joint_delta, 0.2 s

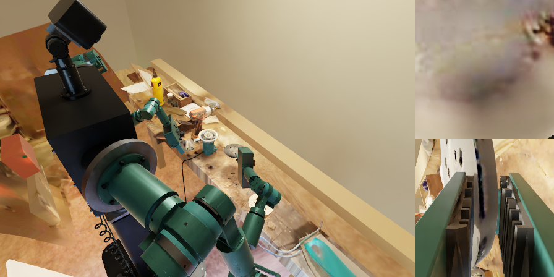R joints -82 75 79 -100 54 51 50, 476 -77 147, 44 77 -46, -24 -40 -89, 11. L joints 72 97 -55 -111 4 111 -24, 321 213 86, 30 -15 -94, -42 -91 0, 80. Camera -57 -586 894, 43 62 -65, 82 -57 0

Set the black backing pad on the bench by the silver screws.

R494465531528536528462495 L485495514466487540479501
